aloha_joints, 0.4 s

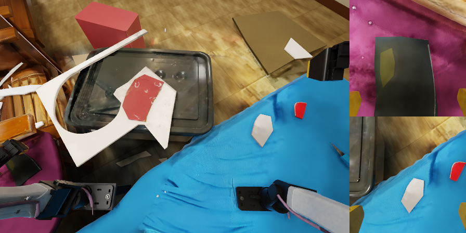R joints -13 76 96 -81 -7 -11, 277 -355 325, 49 0 -87, -1 -100 0, 94. L joints 72 96 50 -32 4 17, 108 603 29, 13 18 -98, 81 -58 0, 94. Camera 53 -1 574, 40 1 -91, 1 -100 0
[1.253, 1.679, 0.880, -0.559, 0.064, 0.295, 1.00, -0.228, 1.326, 1.679, -1.419, -0.114, -0.191, 1.00]

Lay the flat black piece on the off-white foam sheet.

[1.256, 1.680, 0.881, -0.545, 0.075, 0.301, 1.00, -0.228, 1.326, 1.679, -1.419, -0.114, -0.191, 1.00]
